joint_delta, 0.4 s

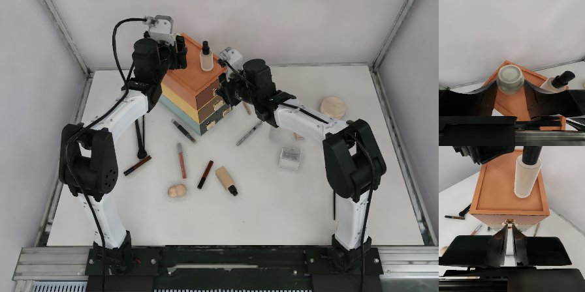R joints 32 112 84 7 -14 -6, 470 27 200, 65 68 -34, 72 -69 1, 10. L joints -14 109 85 19 -1 1, 575 163 278, 97 -24 -10, -24 -97 0, 60. Camera -173 7 949, 51 3 -86, 0 -100 -3

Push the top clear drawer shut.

R501485480509508511499 L500500500500500500485
